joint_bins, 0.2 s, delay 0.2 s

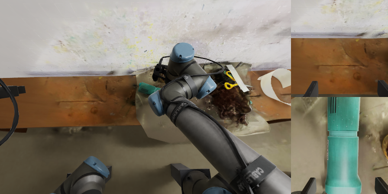R joints -60 -99 -112 -61 90 -39, 498 -170 113, 0 0 -100, 93 -37 -1, 87. L joints -45 -54 -109 -85 71 40, 380 365 418, 49 0 -87, 1 -100 1, 88. Camera 223 -32 759, 35 -2 -94, -3 -100 1

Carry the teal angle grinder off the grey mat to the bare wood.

128 122 123 139 128 127 253 128 128 128 128 128 128 255
